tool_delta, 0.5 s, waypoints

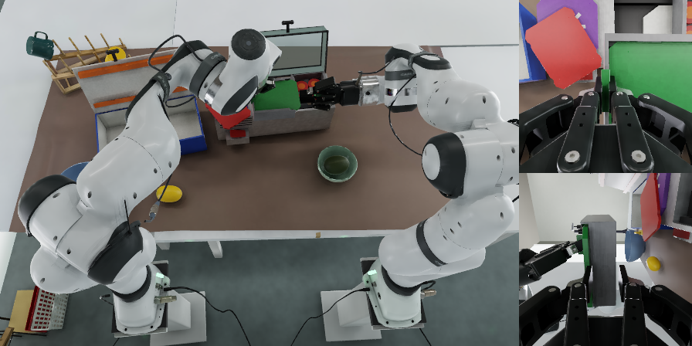R 133 903 704, -100 4 -7, 4 100 1, 32. L -21 861 682, 0 93 37, 99 -4 11, 9. Camera 1163, 0 90 44, 100 0 0

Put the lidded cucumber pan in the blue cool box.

R487541556502520501501 L495431510512501476491
